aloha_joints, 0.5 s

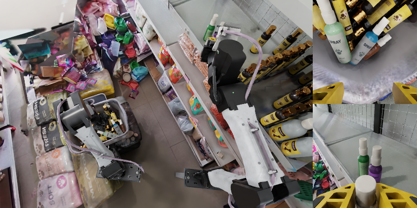R joints 18 83 87 -15 24 4, 449 -132 118, 98 -10 -17, -10 -100 0, 20. L joints 38 134 56 -12 11 -40, 265 375 -456, 11 -14 -98, 97 -21 14, 50. Camera 17 46 524, 39 2 -92, 9 -100 2
[0.655, 2.338, 0.969, -0.207, 0.191, -0.695, 0.53, 0.318, 1.447, 1.526, -0.268, 0.415, 0.072, 0.21]

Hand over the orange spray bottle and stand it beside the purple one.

[0.745, 2.463, 0.975, -0.124, 0.134, -0.590, 0.53, 0.220, 1.471, 1.581, -0.292, 0.314, 0.047, 0.00]
